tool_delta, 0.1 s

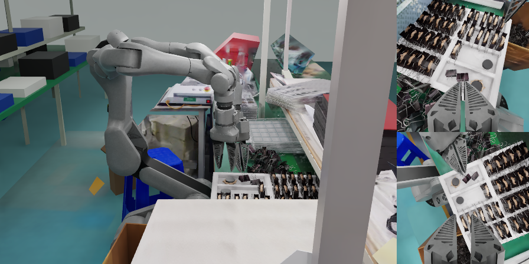R 104 653 1418, 4 100 8, 89 0 -47, 43. L 183 739 1580, 12 93 -35, -95 1 -31, 8. Camera 816, 0 34 94, 100 0 0

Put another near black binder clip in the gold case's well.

R500500500500500500499 L494502518499500500492
